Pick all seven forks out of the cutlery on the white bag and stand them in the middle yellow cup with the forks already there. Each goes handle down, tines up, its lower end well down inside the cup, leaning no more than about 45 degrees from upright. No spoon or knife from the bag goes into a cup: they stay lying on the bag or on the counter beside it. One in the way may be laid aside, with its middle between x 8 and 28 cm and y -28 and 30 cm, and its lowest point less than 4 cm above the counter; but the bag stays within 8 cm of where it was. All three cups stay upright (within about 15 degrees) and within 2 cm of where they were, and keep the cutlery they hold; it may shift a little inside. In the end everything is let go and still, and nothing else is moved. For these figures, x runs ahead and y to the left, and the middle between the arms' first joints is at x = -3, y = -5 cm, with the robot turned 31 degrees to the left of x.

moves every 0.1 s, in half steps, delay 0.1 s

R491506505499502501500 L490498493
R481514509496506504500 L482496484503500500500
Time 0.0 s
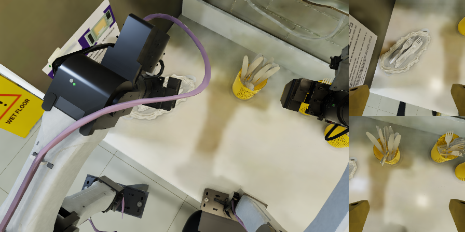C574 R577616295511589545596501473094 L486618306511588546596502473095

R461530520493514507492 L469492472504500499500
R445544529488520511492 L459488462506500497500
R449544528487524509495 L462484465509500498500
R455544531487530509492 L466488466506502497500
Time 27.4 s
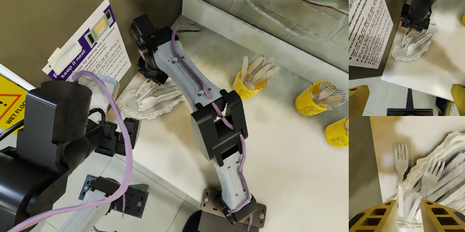C574 R482674337482598513585522452027 L467614286514581557596503473095

R489510488490498498500
R491510487492498497500
R489510488492498497500
R491512490492498497500
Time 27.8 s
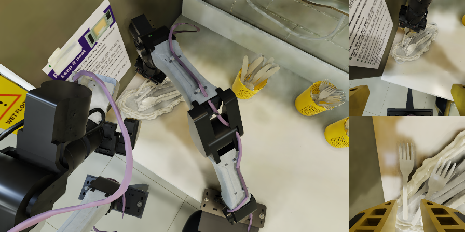C574 R480676338481598512585522452027 L467614286514581557596503473095

R493510490492498497500
R498508486492500494500
R499504484493500495500
R501500483493498495500
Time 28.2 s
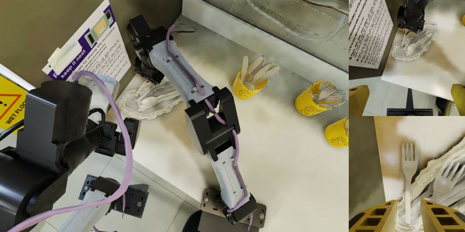C574 R478677339481598511585522452027 L467614286514581557596503473095

R504500483493498495500
R505500485493498495500
R505500485493498495500
R503500486493498495500
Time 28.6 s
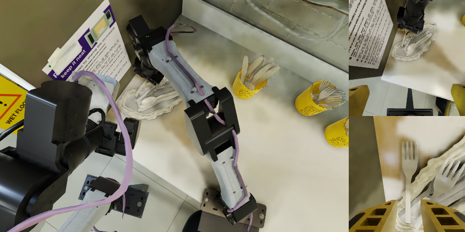C574 R478677338481598511585521451027 L467614286514581557596503473095

R502500490494498497500
R502502493
R503504494
R503502497
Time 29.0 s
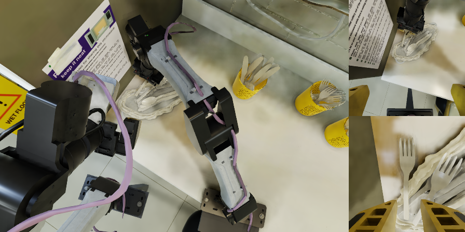C574 R478677337483598508585519451027 L467614286514581557596503473095

R500502500
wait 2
R497506506
R495510507500500497500
R489520515499498496493
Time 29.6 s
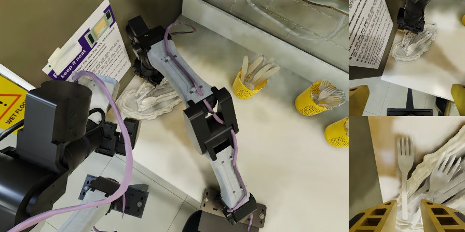C574 R478677337483598507585518451027 L467614286514581557596503473095

R484526521497498494493
R480530529
R470542536508498500500
R500500500500500500500
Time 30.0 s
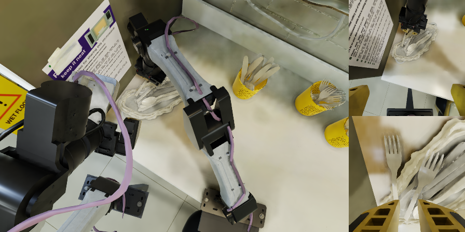C574 R481676335488599500585511449021 L467614286514581557596503473095

R500500500
R496490501
R496488501
R494488503
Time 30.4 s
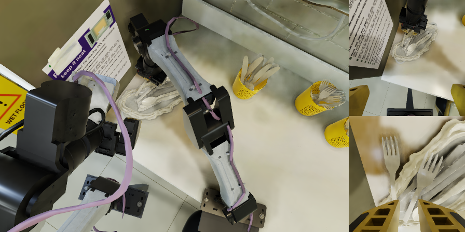C574 R482677335488599499585510449021 L467614286514581557596503473095

R494492503
R496492501
R496494501
R507490496 L501500501500500500491
R517486489 L501500501500500500491
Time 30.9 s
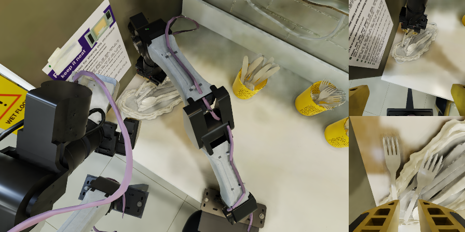C574 R482677335488599499585510449021 L467614286514581557596503473093

R542476475 L500502500500500500485
R562454467506500503500 L499500501500500500490
R565432473513500505500 L499500501500500500495
R571420486518500505500 L501502501500500500490
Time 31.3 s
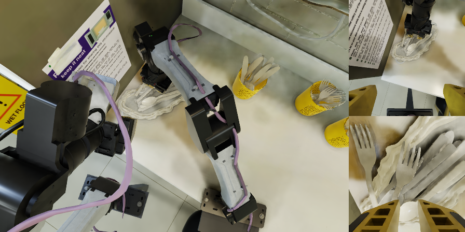C574 R487679328491599494586505450021 L467614286514581557596503473077

R576426487518500502500 L501500501500500500490
R580438481516498496500 L501500501500500500495
R566454483514498495500
R567452484514498495500 L499502501500500500490
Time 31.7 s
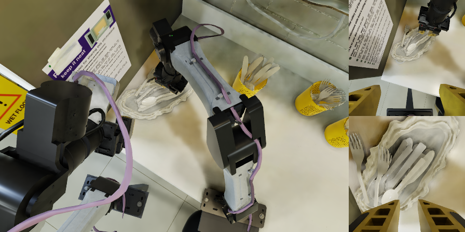C574 R498670325490599499586509450021 L467614286514581557596502473067

R573450482516500494500 L499500501500500500490
R587444477514500492500 L501500501500500500494
R573448482514500492500
R572448480514500492500 L503506506499502501500
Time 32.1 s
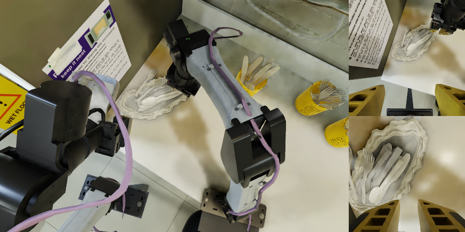C574 R507665322492600503586509450021 L467614286514581557596502473057

R576454473510498491500 L502512511
R589454464510498491500 L505516514496502504500
R575458472510500491500 L504518513494502503500
R576456468510500491500 L506530521491502505493
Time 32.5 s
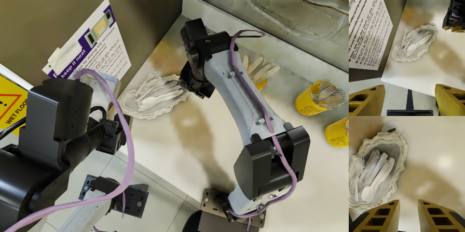C574 R517660319494600507586509450021 L468614287514581557596503473057

R576458465510498491500 L509542530490502509493
R588458457509498489500 L511550539487504512500
R575464463509498489500 L510540534490504509500
R575464463509498489500 L510544540490504512492
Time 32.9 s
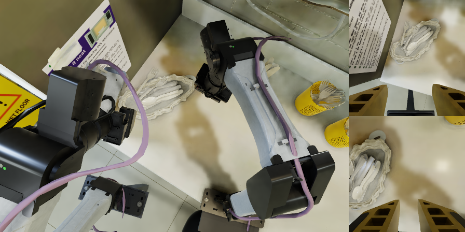C574 R529653314497599512586508450021 L470621293511586550596504471051

R577468459509496489500 L511552547488504514492
R584468452509498489500 L512560551487504515500
R572470460507498490500 L508550541490504512500
R568470459509498489507 L510548543491504514493
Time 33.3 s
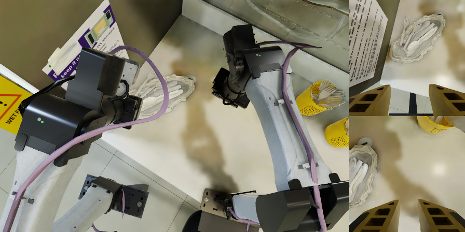C574 R540649309500599515587507451021 L472629300508590543595507469043

R571476456507496490507 L510548546489506515493
R583476448508496488500 L511560553487506518500
R570476457507498490500 L508552541487506515500
R567476457509496489500 L507550540489506515492
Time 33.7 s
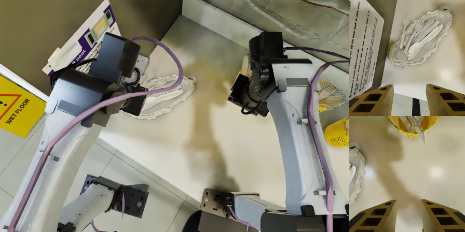C574 R549647304503598518587506451027 L474636307504592538594510467037

R568478453506494489500 L508552541489506515492
R579478447506496489500 L511562550487506518500
R563480456507496490500 L508550539487504515500
R558480457507494490507 L507546540489504515493
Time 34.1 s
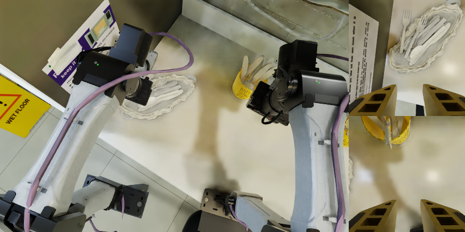C574 R560643299507598521587505450027 L476645314499595531592513463029

R561482454506492492507 L508538544491506514493
R571478450507494490500 L511548553488506517500
R554482458507494493500 L507542540489506515500
R545484461507492493500 L503550535488506517500
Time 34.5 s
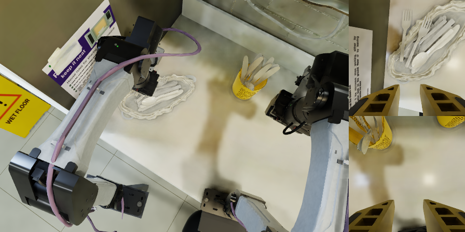C574 R572640293511596524586502449033 L478653322494597524591515461023

R548484461507490493500 L503552535487506518500
R557482456507492493500 L504562545485506519500
R538484468506492495500 L500548530487506515500
R521486478507490496505 L496546522487506515500
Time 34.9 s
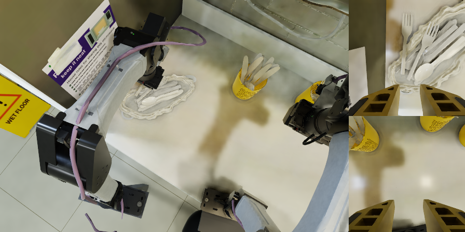C574 R583638286514596525586500449033 L479664330488598517588518457023

R509484489507490496505 L494536520488506514500
R510484488510494496500 L493540522488504514500
R512482489509498495500 L491544514487504515500
R506482492509498495500 L491538508488504514500
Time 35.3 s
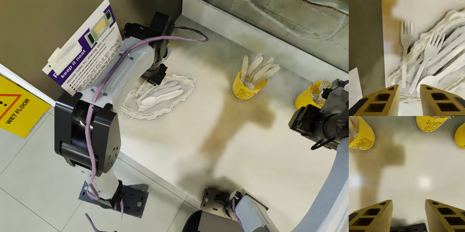C574 R584638285513596526588501453038 L480669334486598515587520454023

R502484496507498496500 L490526507491502511500
R500484497509500498500 L490520507493502510500
R502484496509500498500 L490520504493502510500
R502484496509500498500 L489516500493502510500
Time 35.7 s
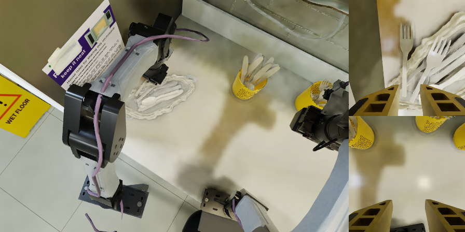C574 R585638285513596526589500454038 L480673336483598513586521453023

R500484497509500498500 L487518498494500508500
R499484499507500496500 L486518499493500507500
R499488499506500497500 L486520502493500507500
R500494500 L485520498493500507500
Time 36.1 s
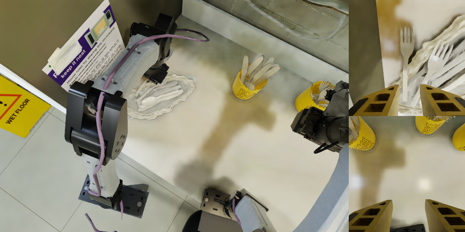C574 R584637284514595528589501454038 L480674338483598513585521452023

L487516495493500507500
L488510492494500505500
L488510490493500507500
L488510490493500507500
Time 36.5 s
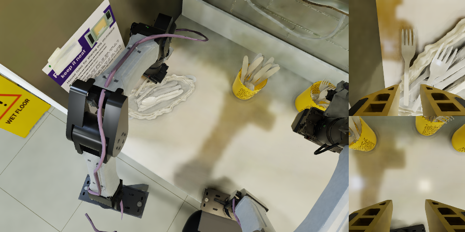C574 R584636284514595529589501454038 L480675339483598513585521452023

L488510487493498507500
L488510487493498507500
L489508488493498507500
L493504490494500505500
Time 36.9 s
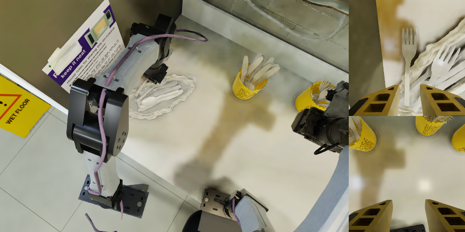C574 R584636284514595529589501454038 L479676338481597512585522452023

L495502494
hold
hold
L501496501
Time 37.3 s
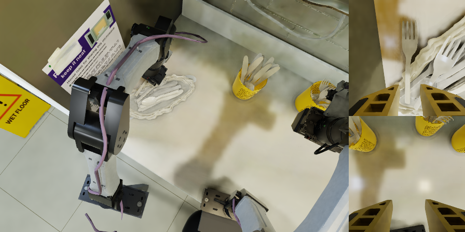C574 R585636284514594530589501454038 L478677337479597510584523451023

L501496501
L501496501
L503496503
L503498503
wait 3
L500506503
L497512506
L495526510
L494536514
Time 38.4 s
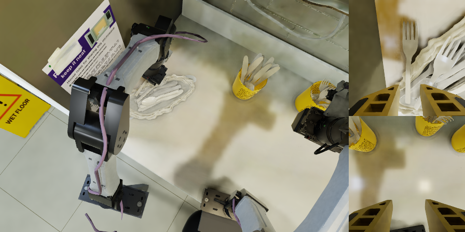C574 R585636284514594530589501454038 L478677337479597510584523452023

L494538511499502499500
L494540505
L494538500
L497534497
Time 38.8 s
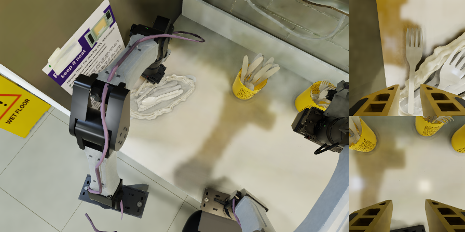C574 R585636284514594530589501454038 L477680340480597511585523452023

L499536496
L499534496
L497530494
L497528494
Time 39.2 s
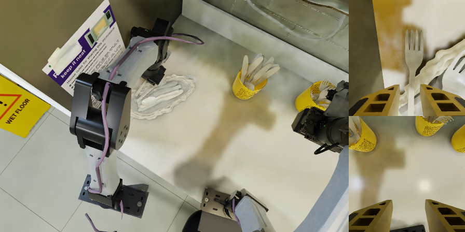C574 R585636284514594530589501454038 L477683340480597511584523452023

L497526494
L499528493
L498528491
L498526491
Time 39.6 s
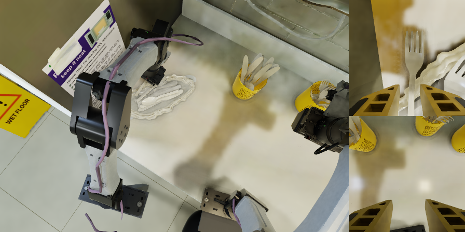C574 R584636284514594530589501454038 L477684340480597512584523452023

L498524491
L499522493
L498522491
L498520491
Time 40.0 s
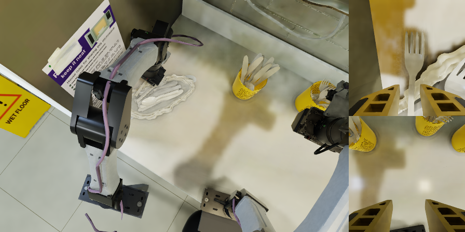C574 R584636284514594530589501454038 L477684340480597512584523452023

L498520491
L499516493
L502510496
L502508496
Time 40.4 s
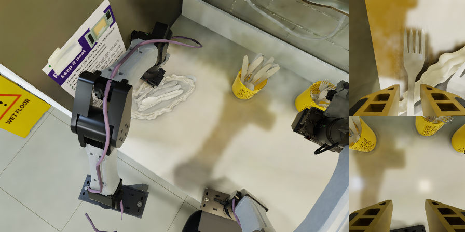C574 R584636284514594530589501454038 L477686340480597511584523451023

L500506494
L500506494
L500506494
L500506494
L500504494
L500504494
L500504494
L500504494
L500504494
L500504494
L500504494
L500504494
L498504491497500500491
L495504488497500500491
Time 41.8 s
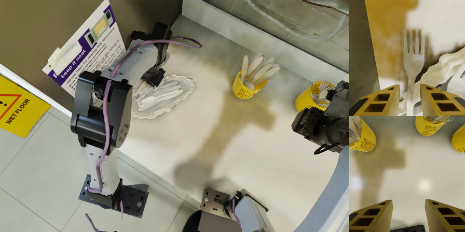C574 R584636284514594530589501454038 L477686340480597511584523451021

L493504487499500501495
L489504485
L489504485
L489504485
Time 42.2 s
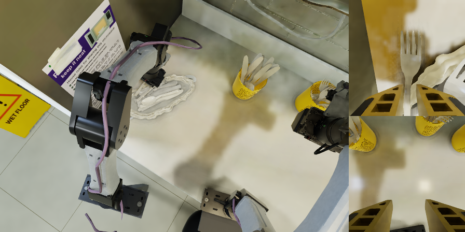C574 R584636284514594530589501454038 L477687340482598513585522451014

L489504485496498504500
L489504485496498504500
L489504485494498505500
L489504485493500504500
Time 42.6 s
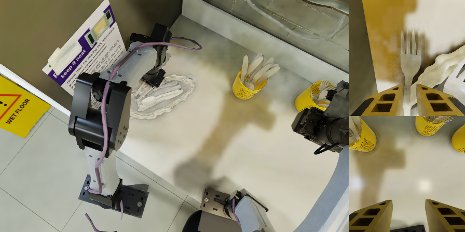C574 R584636284514594530589501454038 L477687340482598513585522452014

L489504485493500504500
L489504485493500504500
L488502487494498505500
L488502487494498505500
L489504485494498505500
L489504485493500504500
L489504485493500504500
L488498487493500504500
L485494487494498505500
L485494487494498505500
L485494487494498505500
L486498485493498504500
L486500485493500504500
L485502487493498504500
L485504487494498505500
L485504487494498505500
L485504487494498505500
L486504485493498504500
L485504487493498504500
L486504485493500504500
L485504487494498505500
L485504487494498505500
L485504487494498505500
L486504485493498504500
L485504487493498504500
L486504485493498504500
L485504487494498505500
L485504487494498505500
L486496488494498505505
L489488491493500504506
L488484487490500498500
L487480482486502494500
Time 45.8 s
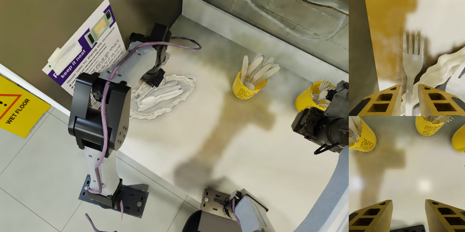C574 R584636284514594530589501454038 L477686340482597513585522452019

L488484484486504491500
L493486487489504491500
L499488493492504494500
L500492494494504497500
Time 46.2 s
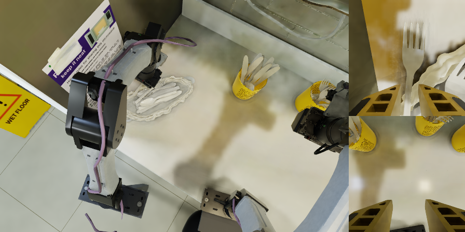C574 R584636284514594530589501454038 L475686338486599508585516450019

L499494496
L500498497
hold
L499500496
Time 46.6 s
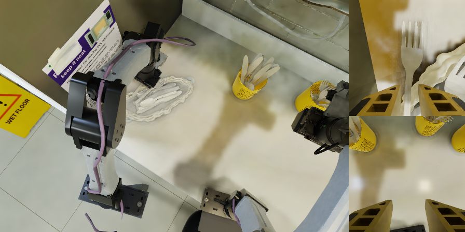C574 R584636284514594530589501454038 L475687338487599508585515449019

L500502497
L499502496
L499502496
L500502497
L500502497
L499502496
L500502497
L500502497
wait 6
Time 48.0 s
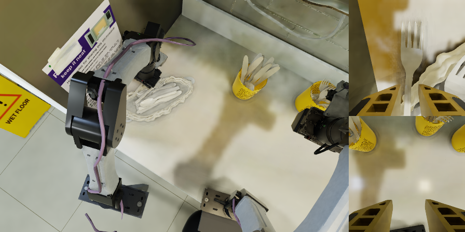C574 R584636284514594530589501454038 L475687338487599507585515449019

hold
L499502499500500500495
L500502500500500500495
L499494501500500500491
L496488501500500503493
L500472500501500504495
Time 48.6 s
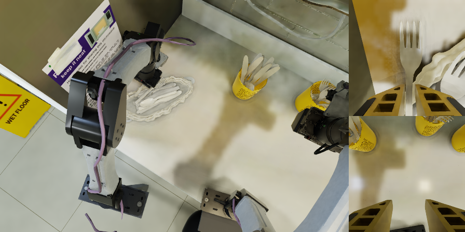C574 R584636284514594530589501454038 L476687338489599506585512448009

L501456499504500504495
L512444495504498504495
L521432494508498503495
L525430501513498502505
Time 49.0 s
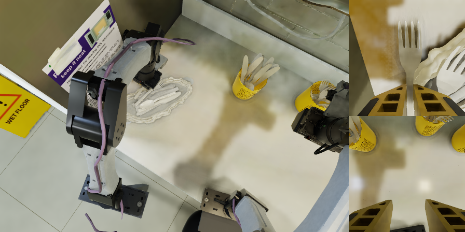C574 R584636284514594530589501454038 L476686334488599500585510448006

L525432509518498499500
L516436520520496498500
L510438526523496498500
L509438530524496497500
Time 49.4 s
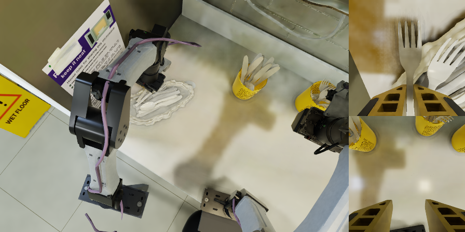C574 R584636284514594530589501454038 L478685331486599496584509447007

L510440532524498497500
L510440532524498497500
L510440532524498497500
L509444530524498497500
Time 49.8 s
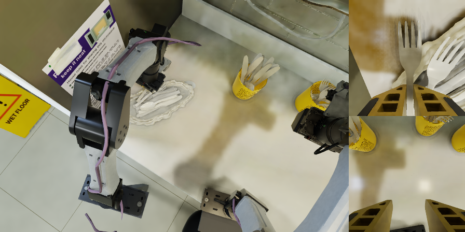C574 R584636284514594530589501454038 L479683331486599497585510448007

L506458524520498498500
L504478516513500499500
L501498510
L500506506
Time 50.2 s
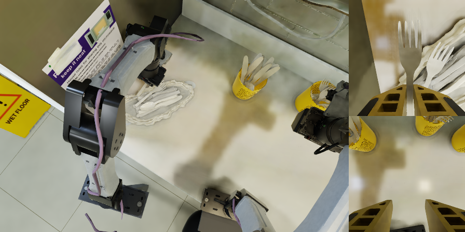C574 R584636284514594530589501454038 L479676334488599506585514449007

L500506503
L500506500
L499506499
L500506497
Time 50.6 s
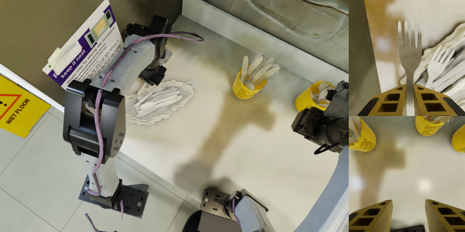C574 R584636284514594530589501454038 L480676335488599507585514449007

L499506496
L499506496
L499506496
L499506496
L499506496
L509506489497498500500
L519506482499496499500
L541506468504494496500
L560504456507490493500
